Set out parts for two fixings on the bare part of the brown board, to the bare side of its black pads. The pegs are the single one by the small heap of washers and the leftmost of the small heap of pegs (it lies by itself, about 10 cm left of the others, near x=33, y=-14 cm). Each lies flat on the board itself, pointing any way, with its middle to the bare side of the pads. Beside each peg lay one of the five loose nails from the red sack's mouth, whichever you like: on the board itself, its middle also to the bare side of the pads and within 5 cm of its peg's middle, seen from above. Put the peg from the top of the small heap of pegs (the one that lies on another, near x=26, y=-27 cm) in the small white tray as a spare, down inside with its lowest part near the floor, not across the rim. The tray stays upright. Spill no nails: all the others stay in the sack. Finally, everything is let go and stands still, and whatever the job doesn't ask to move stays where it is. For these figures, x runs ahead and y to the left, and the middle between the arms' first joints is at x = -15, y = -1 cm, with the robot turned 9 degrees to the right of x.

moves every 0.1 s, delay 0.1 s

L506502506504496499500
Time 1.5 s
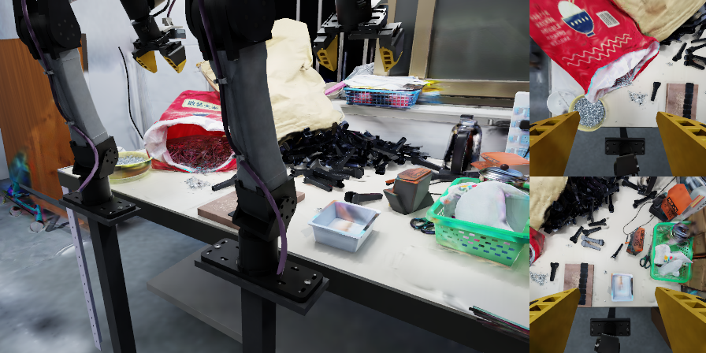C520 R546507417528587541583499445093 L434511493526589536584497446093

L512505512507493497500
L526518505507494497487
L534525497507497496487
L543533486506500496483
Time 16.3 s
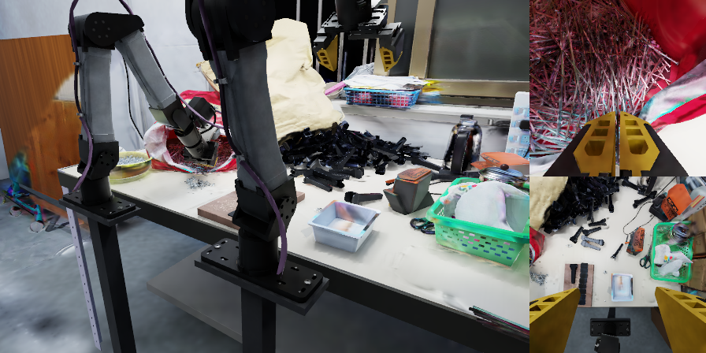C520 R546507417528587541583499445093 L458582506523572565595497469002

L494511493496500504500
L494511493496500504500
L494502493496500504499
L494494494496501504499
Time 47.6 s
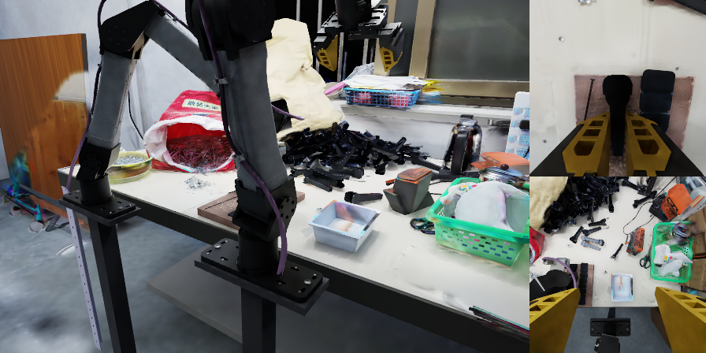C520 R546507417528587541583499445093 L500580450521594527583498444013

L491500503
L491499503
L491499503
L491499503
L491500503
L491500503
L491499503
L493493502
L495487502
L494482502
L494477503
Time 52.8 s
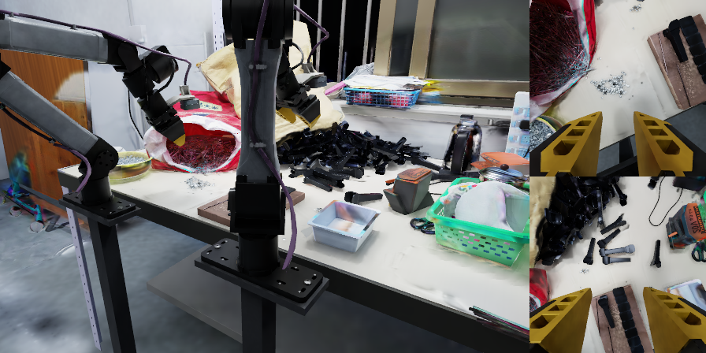C520 R524543460544585529556500417060 L444553464542587526552501415035

R478536559505517494493 L495500495498504499500
R481531559507512494491 L501501491497505499500
R485529556507508495494 L502500491497504499500
R496525542506505495500 L502500492497503499500
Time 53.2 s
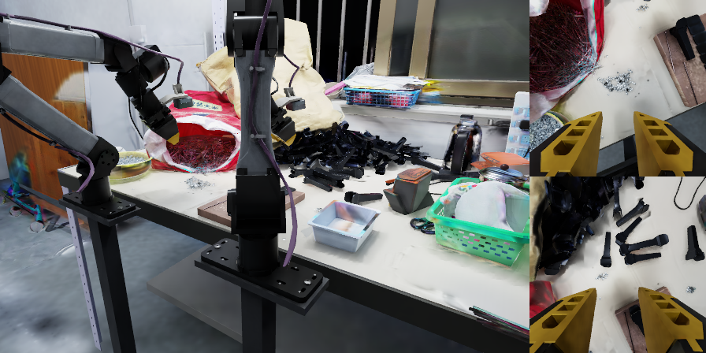C520 R515556476547584525548499412049 L441553466542587527553501415035

R505520534505504495500 L502500492497503499500
R514520521503503495500 L501500494
R519521515502503495500 L501499496
R522523507499503495500 L501499498
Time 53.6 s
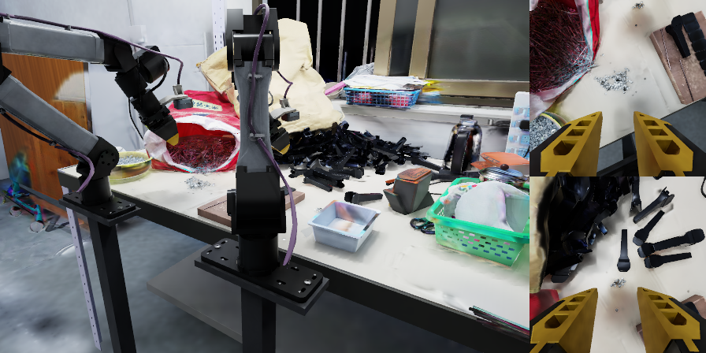C520 R512565487548583527546502411046 L442553464543587524551499414035

R525526500497504495500
R520522496495503495500
R514517495495502495500
R508512495495500495500
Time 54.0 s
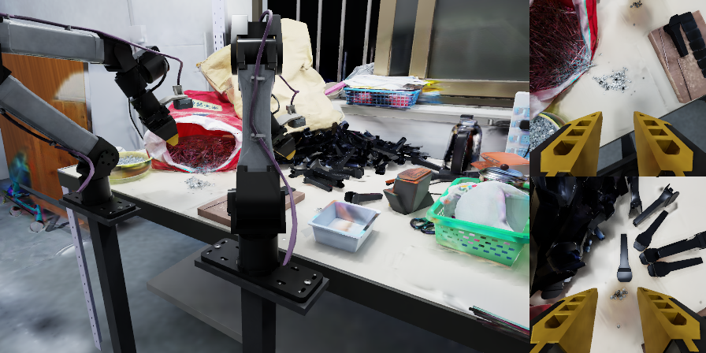C520 R517569490549583527543504410046 L442554463543587523550498414035

R507510495496500495500
R507509495496500495500
R507510495496500495500
R507509495496500496500
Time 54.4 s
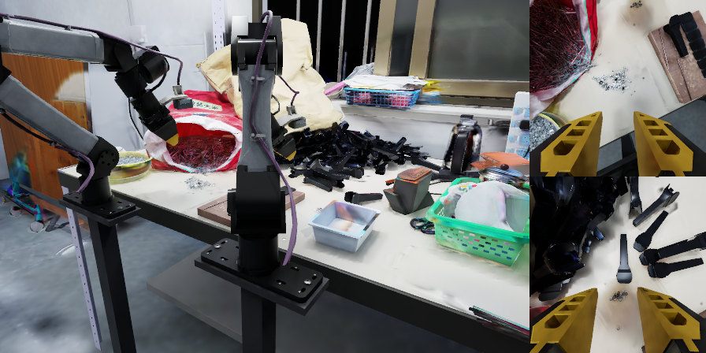C520 R518570490550583527543504410046 L442554463543587523550498414035

R505508495496500497500
R503503497
R503500498
R502499499
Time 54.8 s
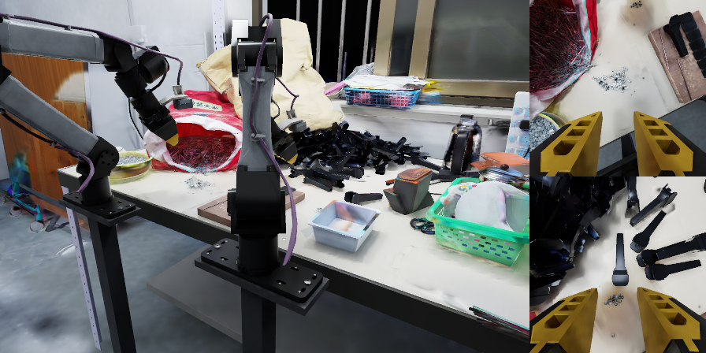C520 R519572489552582524543499410046 L442554463543587523550498414035

hold
hold
hold
hold
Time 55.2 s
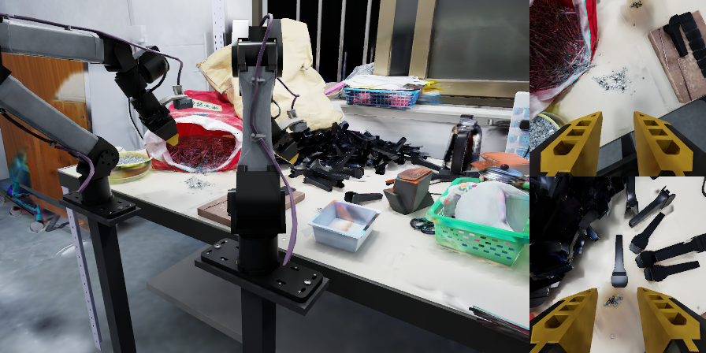C520 R519572489553581524543499410046 L442554463543587523550498414035

R504504504502501501500
R509509509504501501500
R511514509503501501500
R510519508
R506521506
R503522504
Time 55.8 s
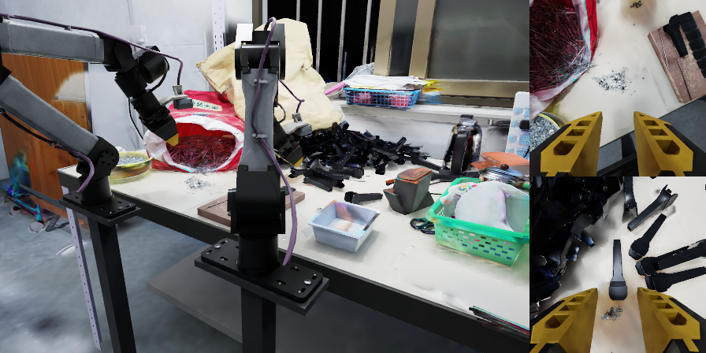C520 R523576490554581523541499409046 L442554463543587523550498414035

R502519504501499501500
R502517504
R501513504501499501500
R500510503
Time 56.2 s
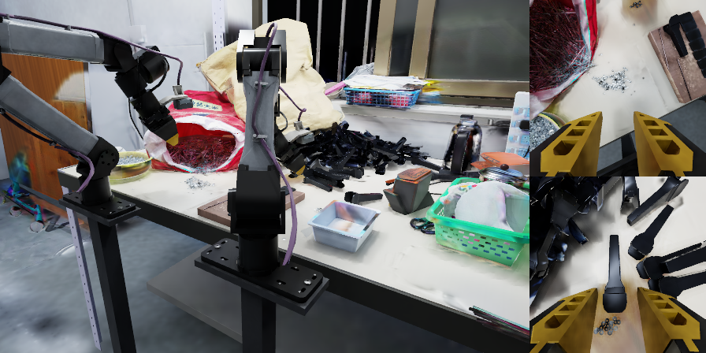C520 R525582490554581523541498409046 L442554463543587523550498414035

R499507503
R498505503
R498504503
R498504502
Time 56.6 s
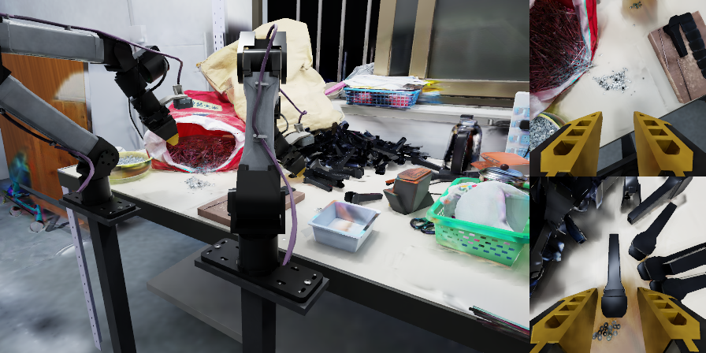C520 R525583490554581523542498409046 L442553463543587523550498414035

R498504502
R498504502
R498503502
R498503502
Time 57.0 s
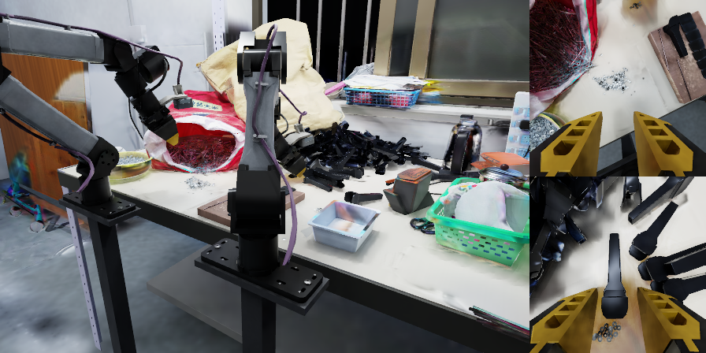C520 R525583490554581523542498409046 L442553464543587523550498414035

R498502501
R499502501
R498501500
hold
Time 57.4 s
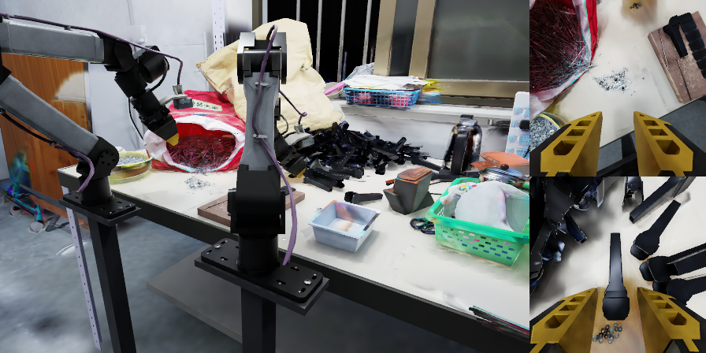C520 R525584490554581524542499409046 L442553464543587523550498414035

hold
hold
hold
hold
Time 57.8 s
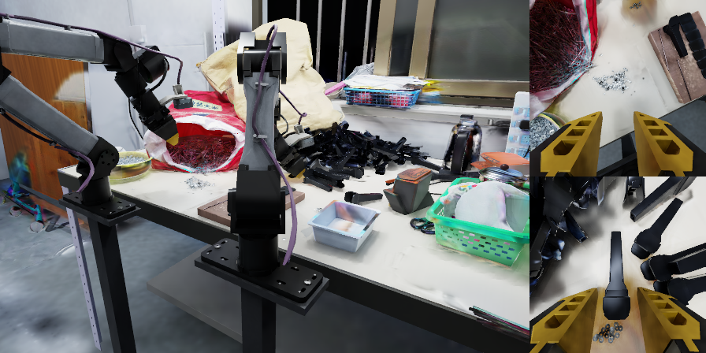C520 R525584490553581524542499409046 L442553464543587523550498414035

R500499500499501500460
R500499500499501500460
R500499500499501500474
R500499501500501500474
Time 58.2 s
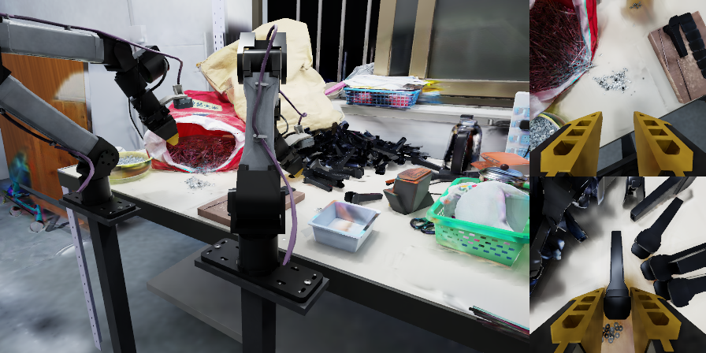C520 R525584490553581524542499409027 L442553464543587523550498414035

R500499501500501500474
R499489500
R498480499
R494460496
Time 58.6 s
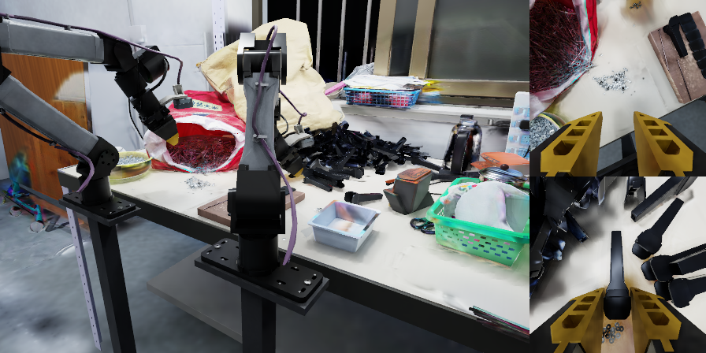C520 R525584490553582523542499409027 L442553464543587523550498414035

R491442495
R485432489504498500490
R479424485508494500490
R469434466509489500490
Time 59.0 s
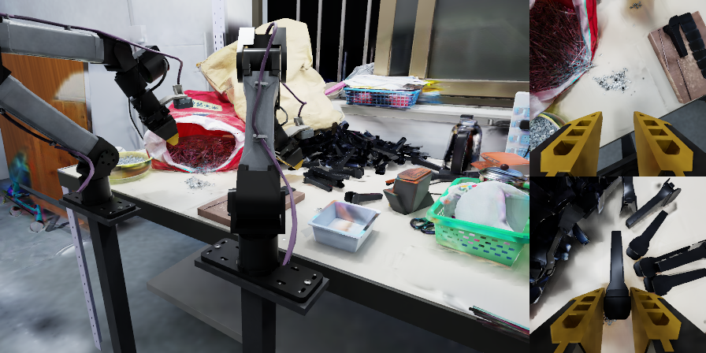C520 R524575489553582521543496410027 L442553464543587523550498414035

R463453447506485500490
R460476428502483500490
R460485425501483500490
R462487424502484500490
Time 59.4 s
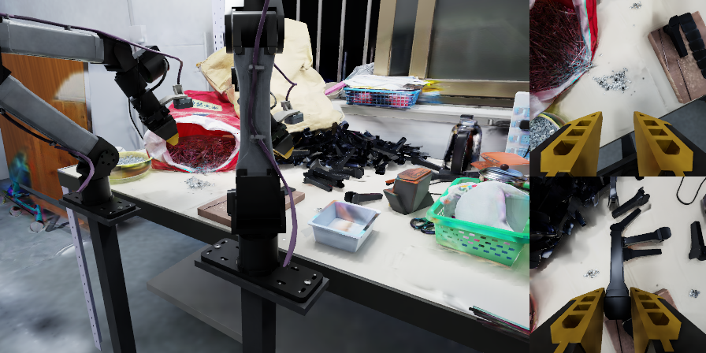C520 R513565468550583526554495416027 L442553464543587523550498414035

R464485424503485500490
R465486426505486501490
R467487427506487501490
R469491435508492502490
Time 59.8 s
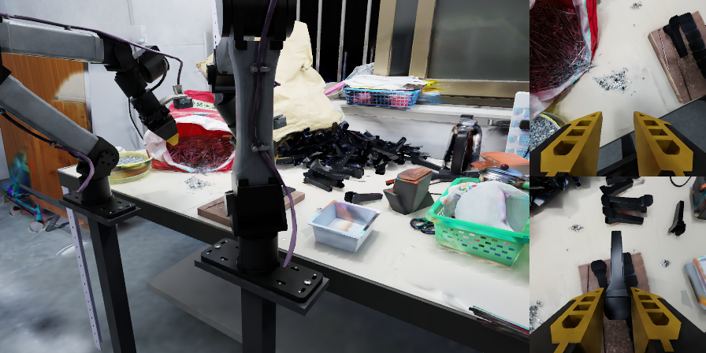C520 R503563445545583533566494426027 L442553464543587523550498414035

R472494441509496503490
R470501457509499504490
R468506469509500504490
R468514480506499502490
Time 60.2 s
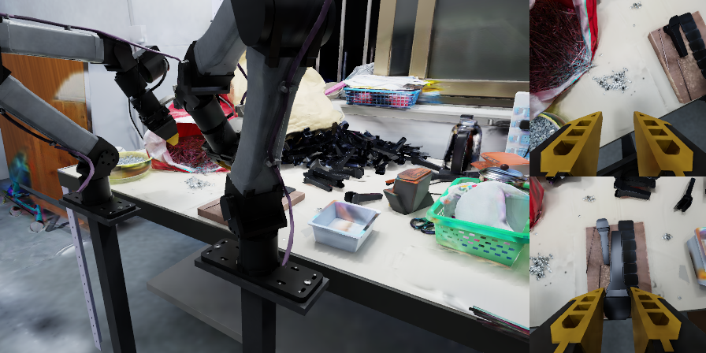C520 R487562426534583545577503436027 L442553464543587523550498414035

R470519486505498500490
R480523492504499499490
R485522498506499500490
R495521502506501501490
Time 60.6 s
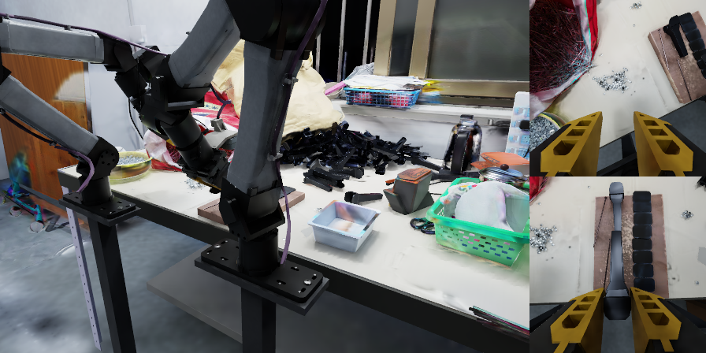C520 R476569421531583545581501442027 L442553464543587523550498414035

R501522502506501500490
R506520501504502499490
R508517500504502498490
R507510501504502498490
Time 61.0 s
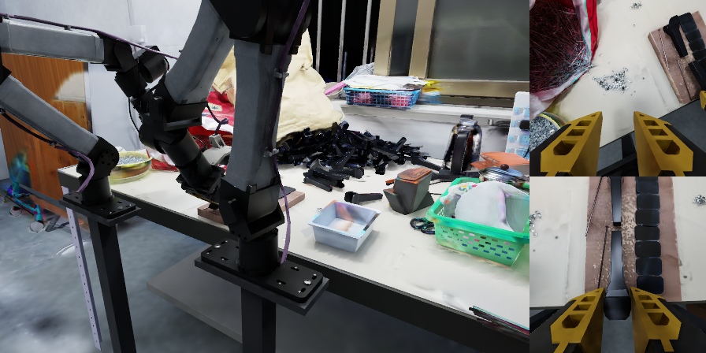C520 R476576420532584544581499442027 L442553464543587523550498414035

R507506500504501498490
R506502501505501499490
R506500500504501499490
R506500499503501499490
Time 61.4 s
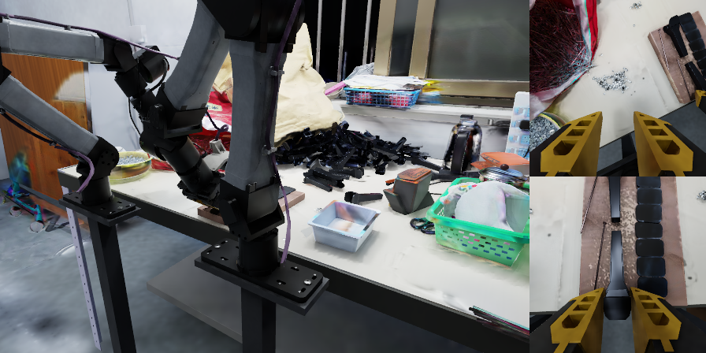C520 R477579420534583544581498442027 L442553464543587523550498414035

R505500499503501499490
R505500499503501499490
R505500499503501499490
R505499499
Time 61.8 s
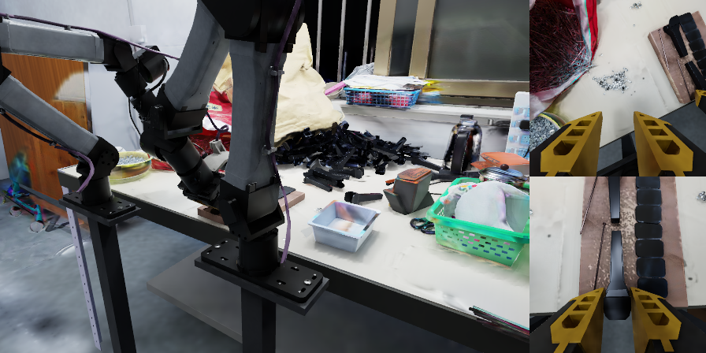C520 R477580420534582545581499441027 L442553464543587523550498414035

R503499499
R502498499
hold
hold
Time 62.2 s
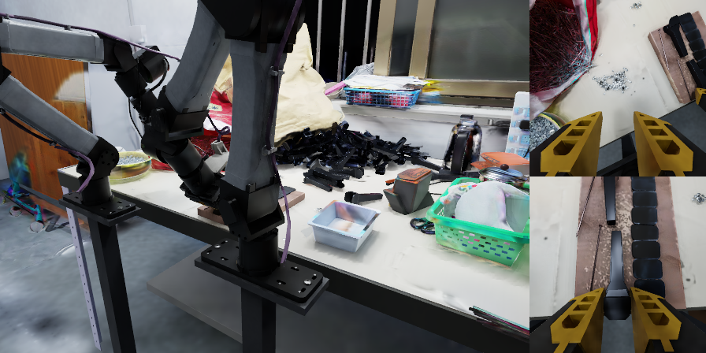C520 R478580419535581546580499440027 L442553464543587523550498414035

hold
R499498500
R499499500
hold
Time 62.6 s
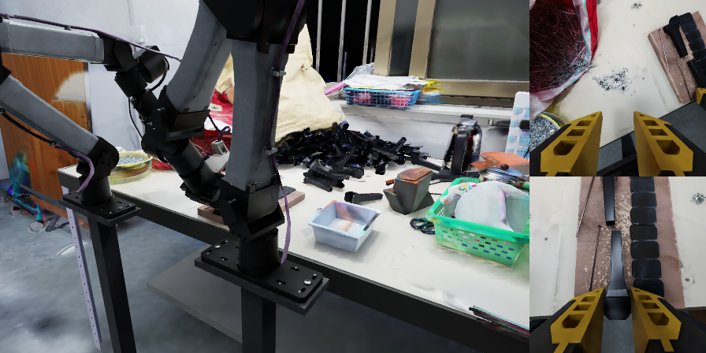C520 R478580419535581546580499440027 L442553464543587523550498414035

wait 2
R499499500500500500514
R499500500500500500514
R499500500500500500513
hold
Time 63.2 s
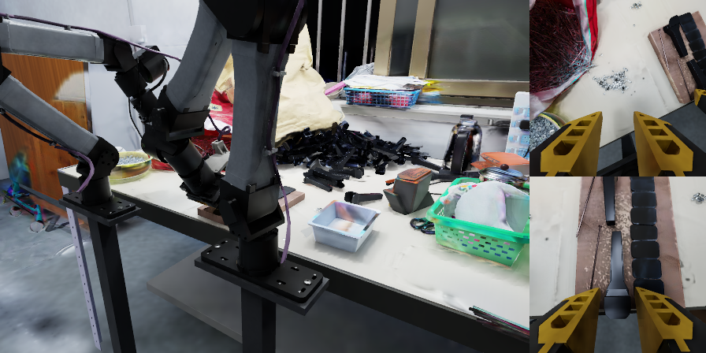C520 R478580419535581546580500440040 L442553464543587523550498414035

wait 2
R500493501
R499487502
R499479503
R498473504
R499465502497495498500
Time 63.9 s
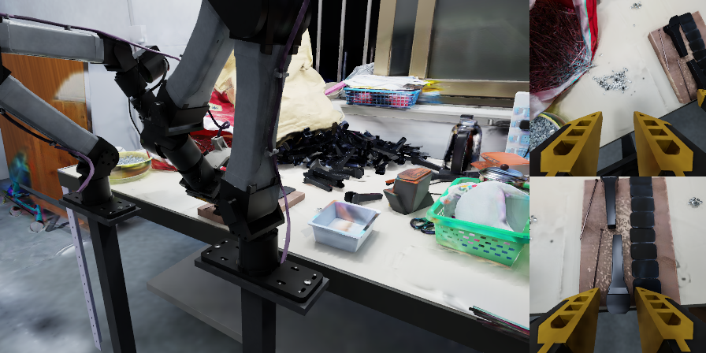C520 R478576420534581547580500440040 L442553464543587523550498414035

R501460500493490495500
R496465506486468494500
R491475512479447494500
R512487519477442495500
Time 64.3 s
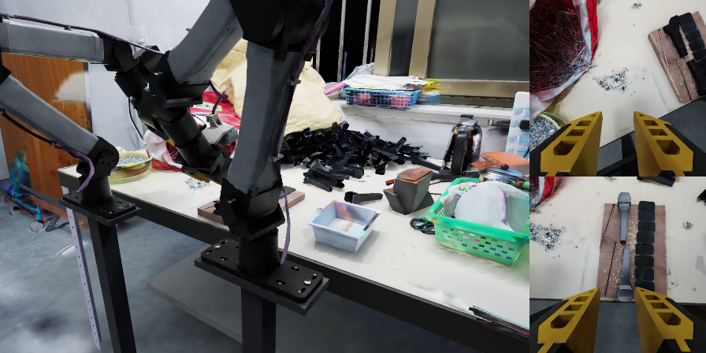C520 R476565422529583549587498451040 L442553464543587523550498414035

R528491526478443496500
R543493531479448499500
R551492536480450501500
R552491539479449503500
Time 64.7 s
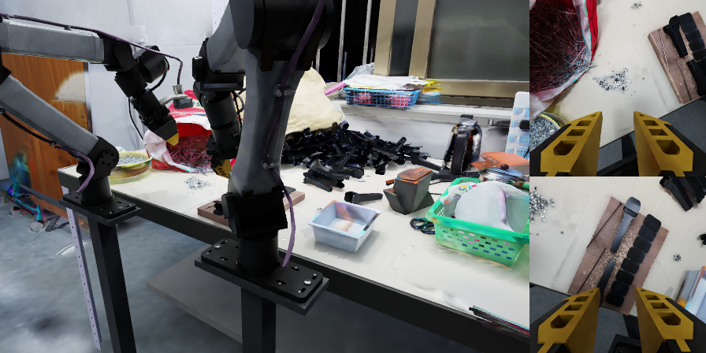C520 R491563427518592535598486486040 L442553464543587524550498414035

R553494537476449504500
R550496532473448506500
R546495527472448509500
R543494531476452510505
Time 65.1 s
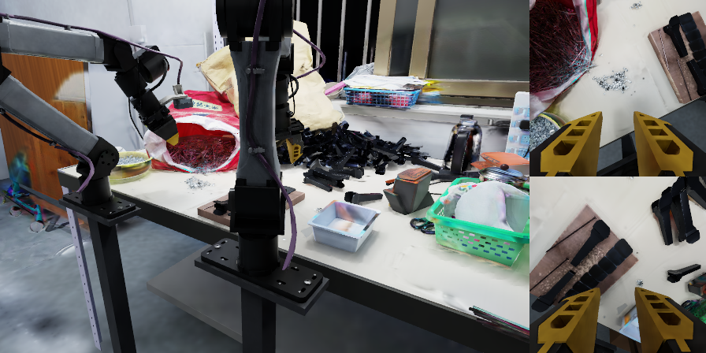C520 R513560441510598516596486523040 L442553464543587524550498414035

R544494536478457511505
R543498544486466509500
R540503550493474507500
R530510538497482506500
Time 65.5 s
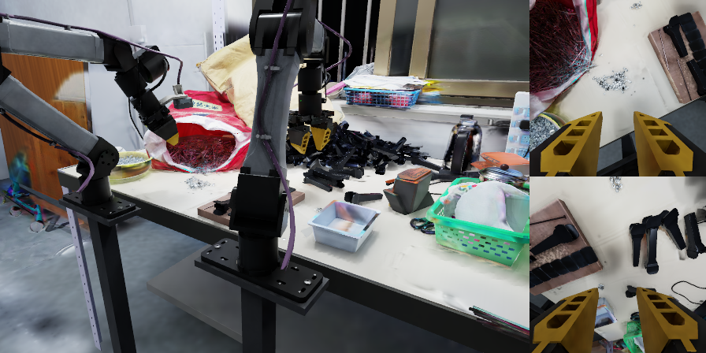C520 R532557459506600502583494555045 L442553464543587524550498414035

R523515529499488506500
R518522516498492506500
R517527512498495506500
R514529508497497507500
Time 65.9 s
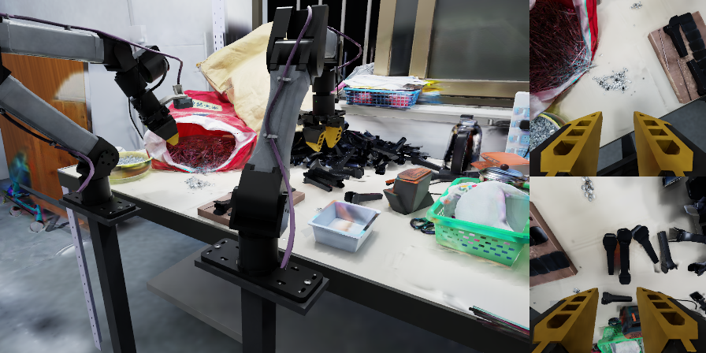C520 R541560469506600502577494563045 L442553464543587524550498414035

R512529507497498507500
R507521505498498506500
R502515503499498506500
R499510501500498506500
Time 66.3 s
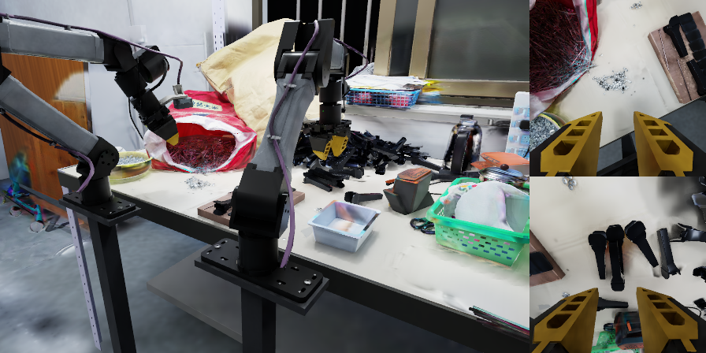C520 R545566471505600499578496563045 L442553464543587524550498414035

R498508502500498506500
R498509501500498506500
R498509502500498506500
R498509501500498505500
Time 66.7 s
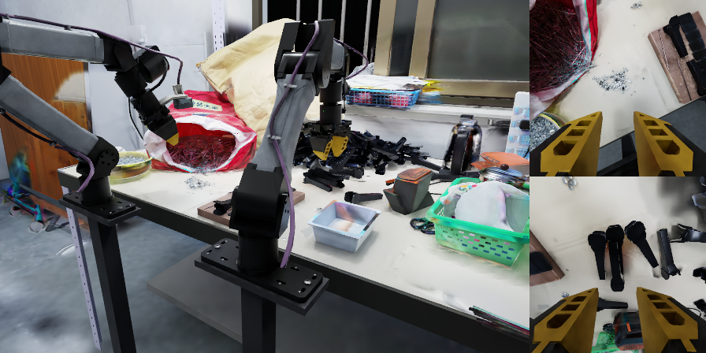C520 R545566471505600499577497563045 L442553464543587524550498414035

R498507501500499504500
R498503500
R498501500
hold
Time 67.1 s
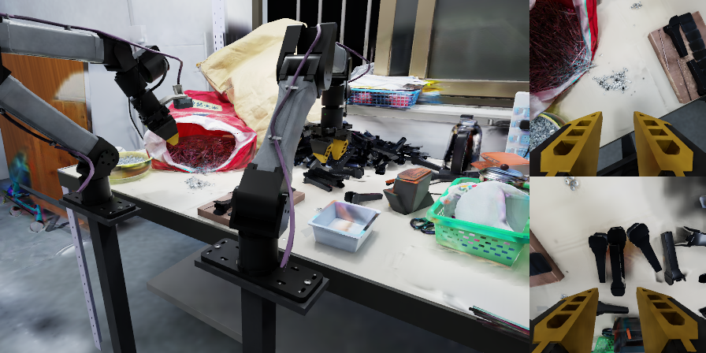C520 R545568471501600499576500564045 L442553464543587524550499414035

hold
hold
hold
R502507503502497499500
R504515507503493498500
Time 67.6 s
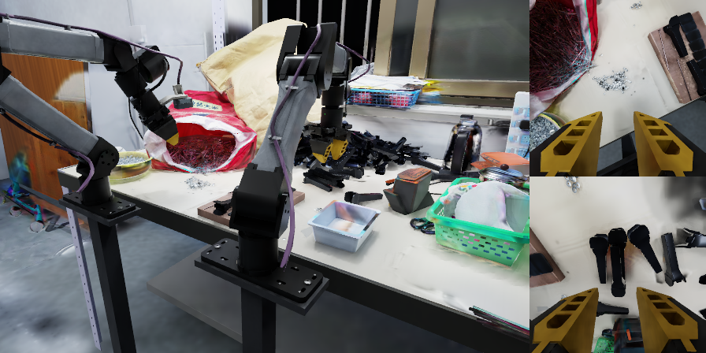C520 R545568471500600500576500565045 L442553464543587524550499414035

R504520507503494498500
R504520508504495498500
R503521506503497498500
R502521504502499498500
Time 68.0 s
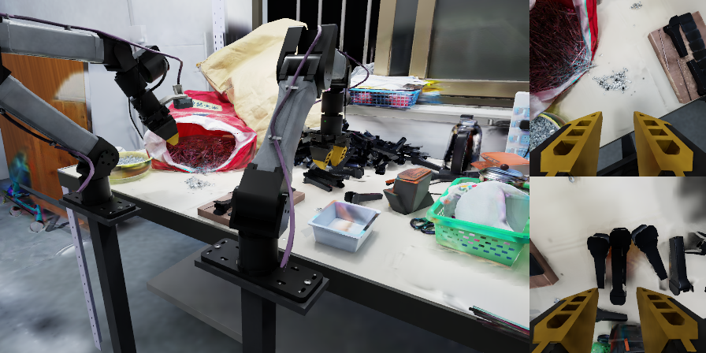C520 R545573471500600499573501568045 L442553464543587524550499414035

R502518504
R502516503502500499500
R502513503
R501510503501500499500
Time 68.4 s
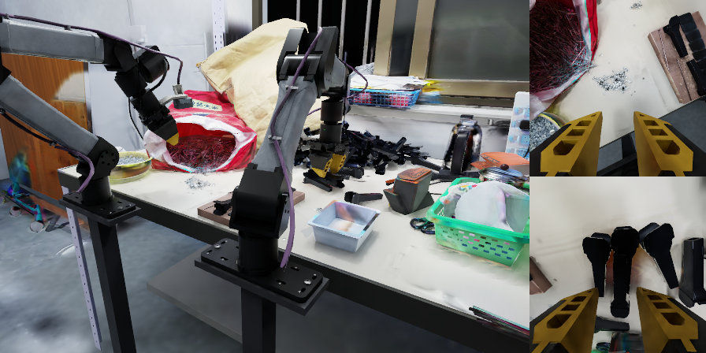C520 R544578470499600498572501569045 L442553464543587524550499414035

R502508503
R502506503
R502506503
R501506503
R501506503
R501506503
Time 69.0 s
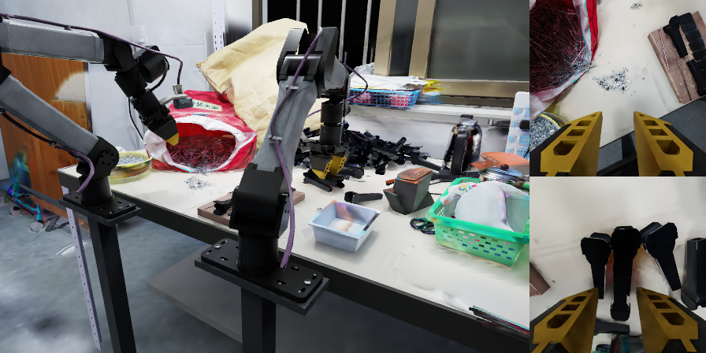C520 R544579470500600499573501569045 L442553464543587524550499414035

R501505502
R501504502
R501502501
hold
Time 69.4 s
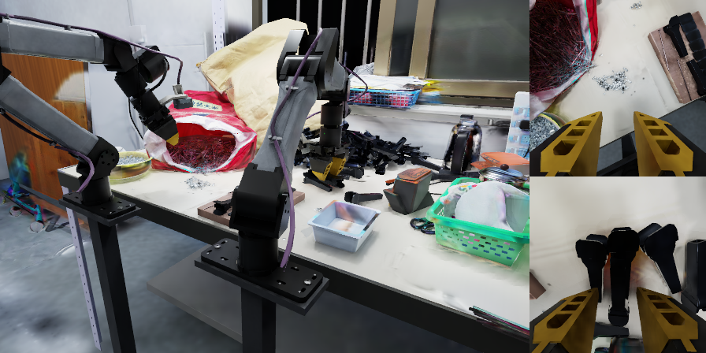C520 R544580471500600499573501569045 L442553464543587524550499414035

hold
hold
hold
R500499500500500500460
R500499499500500500460
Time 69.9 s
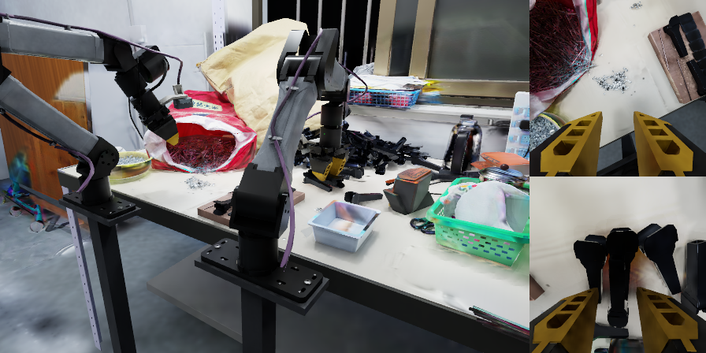C520 R545581471500600500573500569034 L442553464543587524550499414035

R500499500500500500477
R500499499500500500488
R500499500500500500488
R500499500500500500488
R500490500
R500481500
R500463500
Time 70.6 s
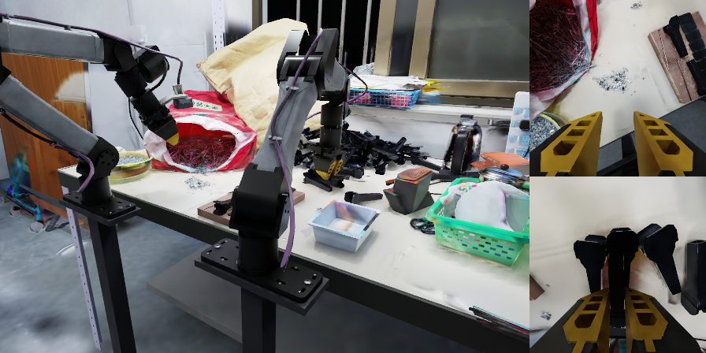C520 R545580471500600499573500569013 L442553464543587524550499414035

R500445499
R501438494502504499490
R500439485502508499490
R500452466502519499490
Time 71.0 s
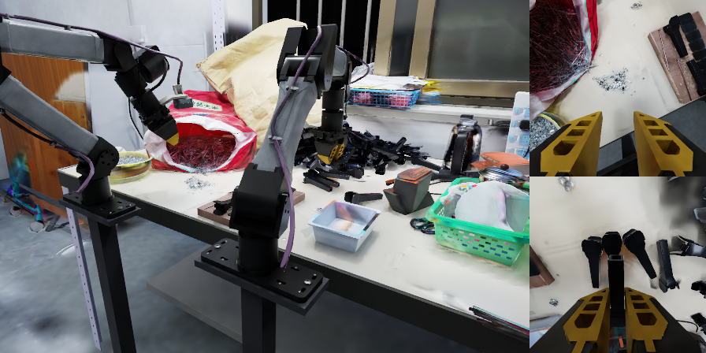C520 R546569473501600502573498569013 L442553464543587524550499414035

R502455455506530498490
R499464431505535498490
R499473422504536498490
R499482418503535498490
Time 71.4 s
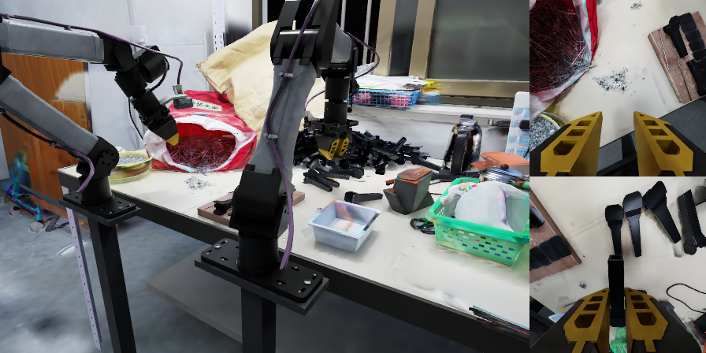C520 R544562454499600498587502550013 L442553464543587524550499414035

R499487419503534498490
R498490421503532497490
R497490424504530496490
R498490436504527496490
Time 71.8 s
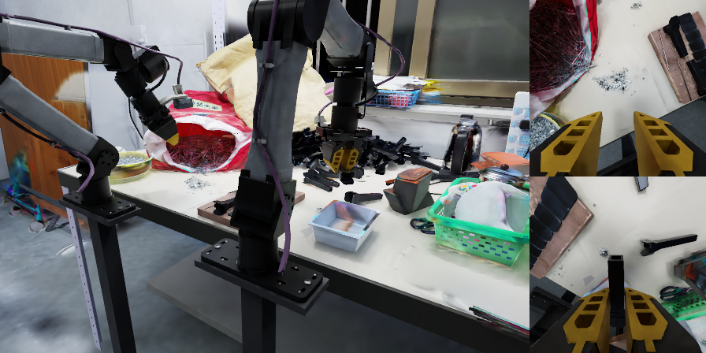C520 R542561424497600495598504519013 L442553464543587524550499414035

R500491445504524496490
R502493462504518496490
R501495471503514496490
R501494486503509496490
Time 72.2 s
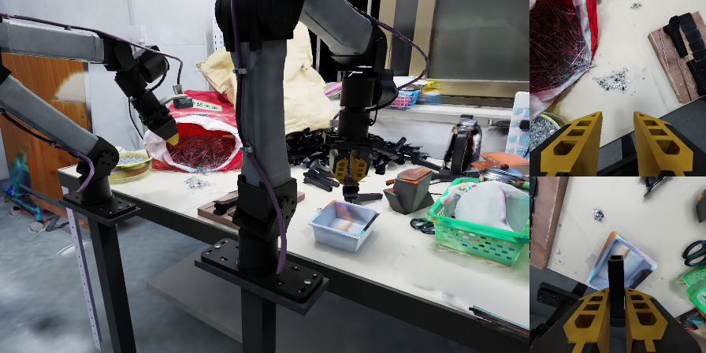C520 R542560405497600497600503496013 L442553464543587524550499414035

R501493495503506496490
R502493500503504496490
R502493501503503496490
R502493501503503496490
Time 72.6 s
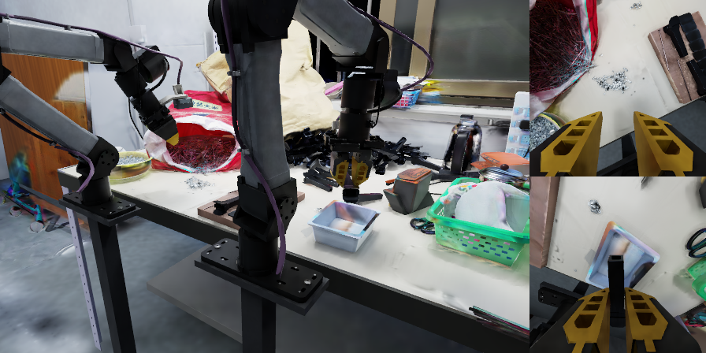C520 R541561403497600497600503493013 L442553464543587524550499414035

R502493500503503496490
R502494500502503497490
R501497500
hold
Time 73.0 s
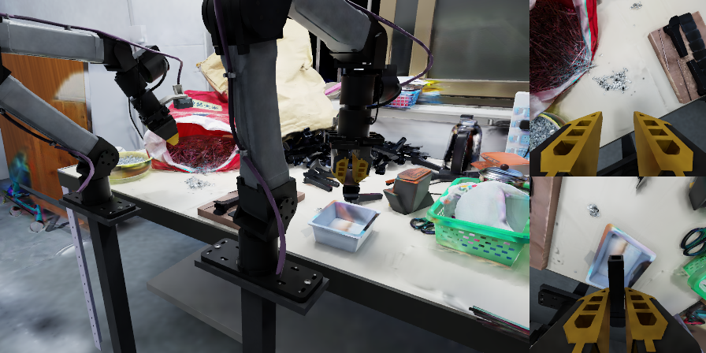C520 R542559403500600499600500491013 L442553464543587524550499414035

hold
hold
R507507505503498496490
R514515510505497493490
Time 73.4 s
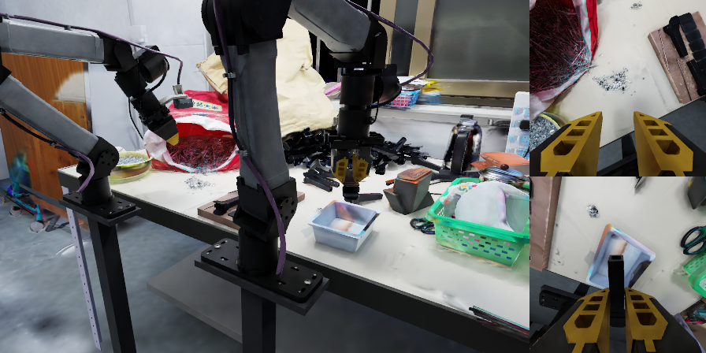C520 R542559403500600500599500489013 L442553464543587524550499414035

R510524507504497495490
R506528503502497497490
R503527501501497498490
R503525501500497499490
